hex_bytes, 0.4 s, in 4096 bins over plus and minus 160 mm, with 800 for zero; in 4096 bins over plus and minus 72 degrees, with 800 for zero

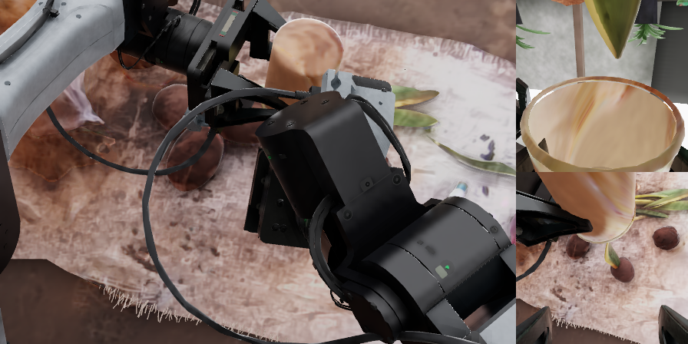R 43 549 324, -14 69 71, 97 22 -3, 70. L 35 553 432, 92 5 -38, 38 2 93, 68. Camera 841, 0 86 52, 100 0 0

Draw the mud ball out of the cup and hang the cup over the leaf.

7FD7FD7F97FE80680149C803801805800800800554
